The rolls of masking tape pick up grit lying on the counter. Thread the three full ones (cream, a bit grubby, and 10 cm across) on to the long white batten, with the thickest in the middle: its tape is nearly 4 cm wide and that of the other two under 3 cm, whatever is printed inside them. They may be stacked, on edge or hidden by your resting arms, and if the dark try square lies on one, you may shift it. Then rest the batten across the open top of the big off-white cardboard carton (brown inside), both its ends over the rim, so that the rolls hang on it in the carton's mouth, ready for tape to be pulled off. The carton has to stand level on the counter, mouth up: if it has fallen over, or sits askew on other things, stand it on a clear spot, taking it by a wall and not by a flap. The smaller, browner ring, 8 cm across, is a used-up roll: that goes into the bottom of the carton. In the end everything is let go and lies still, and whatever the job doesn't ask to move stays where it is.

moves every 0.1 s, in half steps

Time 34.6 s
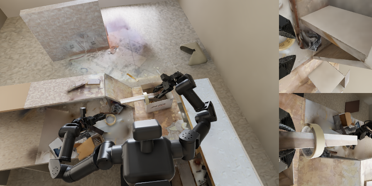C557 R521756411431571485480500598038e605745357 L416806395558553562581455463039e383754275

L487550485494458544500
L492548484494458544500
L494548484494458542500
L497542487495464538500e546556487
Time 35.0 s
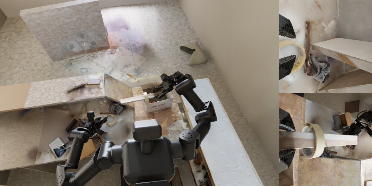C557 R521756411431571485480500598038e605745357 L411817392515569571599485495040e390763267

L505536489496470532500e545556501
L504520499499480520500
L508514500500490510500
L501506502501494506500
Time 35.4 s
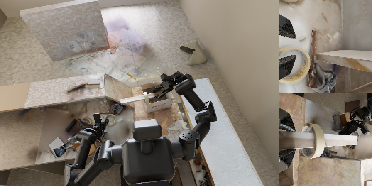C557 R521756411431571485480500598038e605745357 L410822391495571570600499508040e396770267

L506502501
hold
hold
hold
L501510506
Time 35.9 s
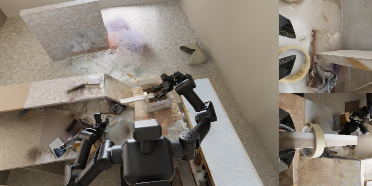C557 R521756411431571485480500598038e605745357 L411822391494571571600500509040e397770268

L500520510
L499534514
L498544518
L498546518
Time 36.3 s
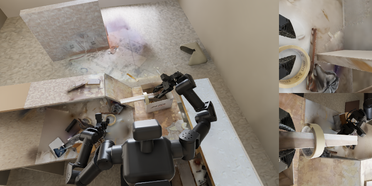C557 R521756411431571485480500598038e605745357 L411828395494570571600500509040e397772270

L498544516
L499534514
L500530510
L499516506
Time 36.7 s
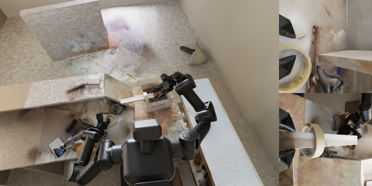C557 R521756411431571485480500598038e605745357 L410834397494570571600500509040e398774272

L498508500
hold
hold
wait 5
L500500500500500500460
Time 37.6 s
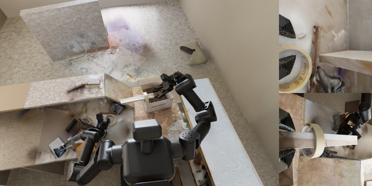C557 R521756411431571485480500598038e605745357 L410835397494571571600500509036e398774272

L500500500500500500460
L500500500500500500470
L500500500500500500486
L500500500500500500486
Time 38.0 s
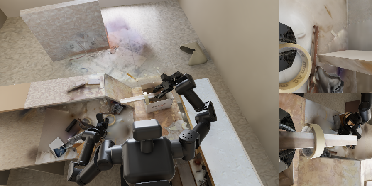C557 R521756411431571485480500598038e605745357 L410835398494570571600499509016e398774272

L500500500500500500486
L500500500
L500500500
L500500500
L500500500
L500494498
L499488496
L501482496
L503480497
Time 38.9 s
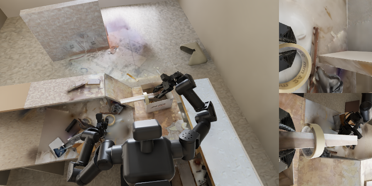C557 R521756411431571485480500598038e605745357 L410833397494571571600499509016e398773272

L504486499
L504494501
L504498501
L504498501
L504498501
L504498501
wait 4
L503486497
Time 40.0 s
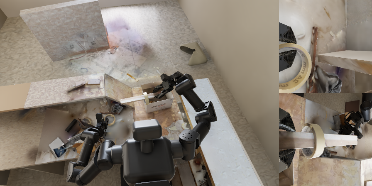C557 R521756411431571485480500598038e605745357 L411832396494571571600499509016e398773271

L505472495
L508450492501500494490
L513436489503500488490
L519434490509500473490
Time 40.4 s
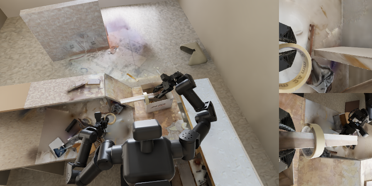C557 R521756411431571485480500598038e605745357 L415821395501570572599491508016e398772269

L525440490512500458490
L521442489512498451490
L521442491510496449490e534514471
L519442496510496449490e533520481
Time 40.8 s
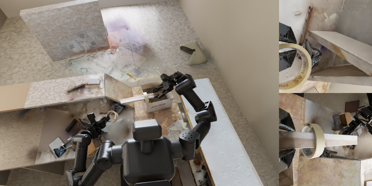C557 R521756411431571485480500598038e605745357 L423808393526558577589455505015e402773263

L520442501512496449490
L521440507512498449490
L523442508513498448490
L520442513513498448490
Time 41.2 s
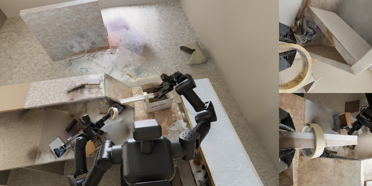C557 R521756411431571485480500598038e605745357 L429795393545537581565424499015e407776262

L523442516511498447490
L522442518511498447490
L527442517513498446490
L527442517513498448490
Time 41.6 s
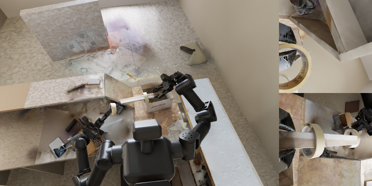C557 R521756411431571485480500598038e605745357 L435782396554510584532405491015e412781264

L531442518511500447490
L533444518510500459490
L537450517508498469490
L535460510504500484490
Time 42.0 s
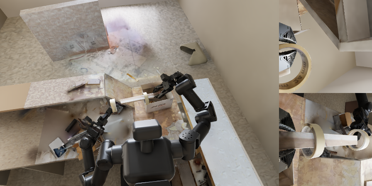C557 R521756411431571485480500598038e605745357 L442772400553491584505401486015e418785266

L532470506
L516482504
L506492501
hold
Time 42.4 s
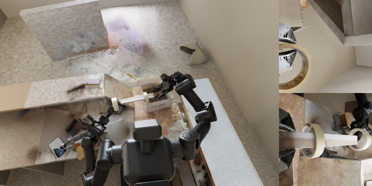C557 R521756411431571485480500598038e605745357 L445769400554490584505401486015e420786267

hold
L514500503497502497490
L526502504493506494490
L556502507494508492490
L575502514495506495490
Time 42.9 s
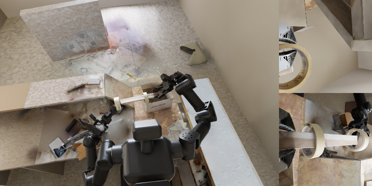C557 R521756411431571485480500598038e605745357 L452770402556492583501400490015e421787268

L595498517499504496490e524514510
L602494519e526512510
L609496516
L609494518
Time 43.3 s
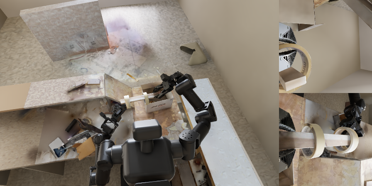C557 R521756411431571485480500598038e605745357 L472771406556492582500400491015e428790271

L606492520
L604490519e521512526
L587494515e496504524
L575502506
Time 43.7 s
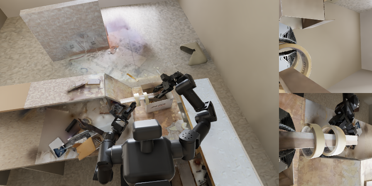C557 R521756411431571485480500598038e605745357 L490770409556492582499400490015e433793275

L548508505
L530514505e483500512
L513512505498500500516e473496510
L509508498500502502516
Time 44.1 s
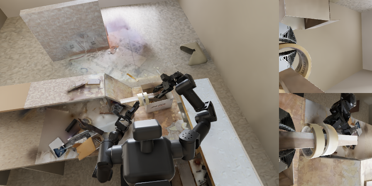C557 R521756411431571485480500598038e605745357 L496772410557491582499400490020e432793277

L502500500500500500514
L500502502500500502506
hold
hold
